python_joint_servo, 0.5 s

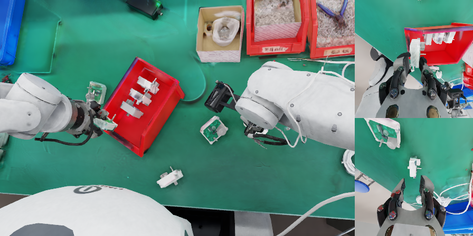R joints 12 -31 -33 -119 -13 4 62, 305 -225 105, 2 6 -100, 86 -50 -1, 39. L joints -42 -52 53 -131 -145 28 39, 287 174 188, 10 0 -99, 83 -55 9, 21. Camera 151 -200 850, 21 24 -95, 5 -97 -23
right.servo_j([0.211, -0.544, -0.575, -2.075, -0.219, 0.071, 1.081])
right.gripper.move(0.039)
left.servo_j([-0.739, -0.914, 0.924, -2.284, -2.538, 0.486, 0.685])
left.gripper.move(0.021)

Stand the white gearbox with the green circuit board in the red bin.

right.servo_j([0.196, -0.550, -0.584, -2.061, -0.232, 0.067, 1.066])
left.servo_j([-0.721, -0.945, 0.896, -2.290, -2.619, 0.392, 0.740])
left.gripper.move(0.000)
